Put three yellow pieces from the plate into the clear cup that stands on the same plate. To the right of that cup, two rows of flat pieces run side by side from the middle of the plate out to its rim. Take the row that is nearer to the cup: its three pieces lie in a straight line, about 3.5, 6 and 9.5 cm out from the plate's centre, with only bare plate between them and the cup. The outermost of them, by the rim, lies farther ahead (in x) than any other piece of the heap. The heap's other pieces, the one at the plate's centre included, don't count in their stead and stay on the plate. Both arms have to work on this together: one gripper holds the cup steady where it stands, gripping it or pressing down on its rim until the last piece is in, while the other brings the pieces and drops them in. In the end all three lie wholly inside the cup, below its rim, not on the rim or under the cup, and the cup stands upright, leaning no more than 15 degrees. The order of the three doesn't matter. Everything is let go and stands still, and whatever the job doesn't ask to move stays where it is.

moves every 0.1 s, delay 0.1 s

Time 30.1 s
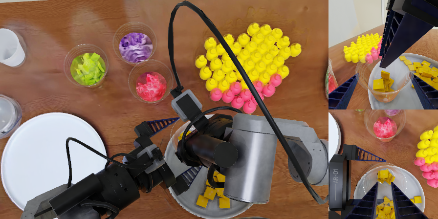C579 R515723281472592528579506561029e593667253 L515732278582520554554502416102e409680212

R509486510 L487492488
R513488509e513482506 L481489486
R512488511e513480506 L481490485
R508491508 L488491489
R509487508 L488482489
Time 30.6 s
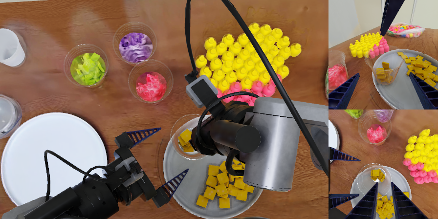C579 R520716286472592528579505561029e598659255 L505729272582520554554502416102e401673208

R511482510 L486472488
R507487508 L492480494
R501495503 L499492499
hold
hold
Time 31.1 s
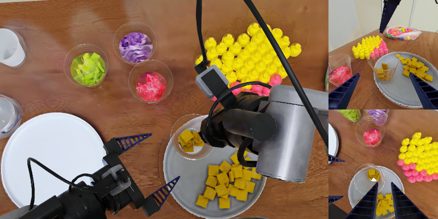C579 R524711288472592529579505561029e601656255 L501722269582520553554501416102e396668204

hold
hold
hold
hold
hold
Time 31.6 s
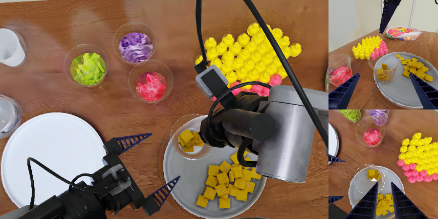C579 R523711288472592529579505561029e601656256 L501722269582520553554501416102e396668203

hold
hold
hold
hold
hold
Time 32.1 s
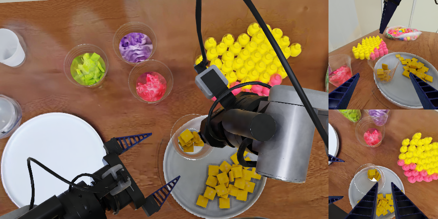C579 R523711288472592529579505561029e601656256 L501722269582520553554501416102e396668203

done
